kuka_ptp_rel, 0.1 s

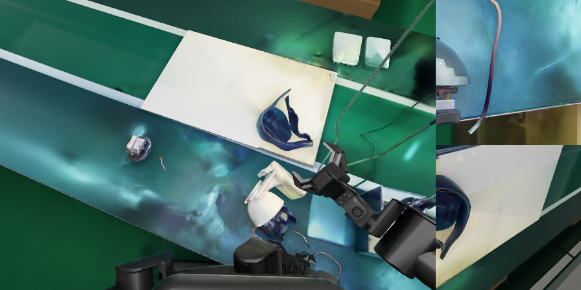R joints 11 -68 25 -128 -20 18 -11, 431 -216 231, 83 39 -40, 56 -62 55, 107. L joints -15 1 -82 -91 -18 45 -40, 106 -250 41, -22 -60 -77, -94 34 0, 93. Camera 167 22 892, 40 2 -92, 4 -100 0

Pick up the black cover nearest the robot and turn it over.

R: PTP_REL {A1 -0.04, A2 0.09, A3 0.04, A4 0.07, A5 0.10, A6 -0.11, A7 0.00}
L: PTP_REL {A1 -0.33, A2 0.78, A3 0.06, A4 -2.82, A5 -0.24, A6 2.03, A7 -1.03}
L: GRIP(93.1)
